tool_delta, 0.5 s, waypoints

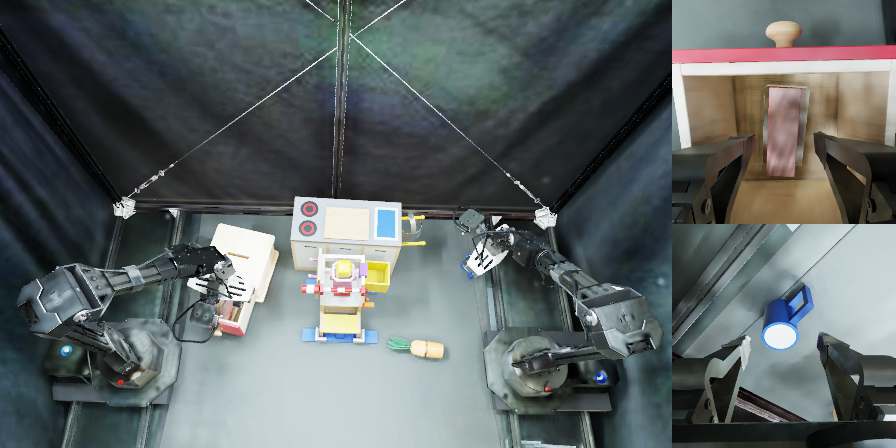R 387 1186 482, -18 97 19, -72 0 -69, 56. L -242 1188 363, -4 99 -17, -97 0 26, 45. Camera 1245, 2 90 44, 100 -2 0

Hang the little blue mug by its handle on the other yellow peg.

R501500517501500501501 L500500500500499499499
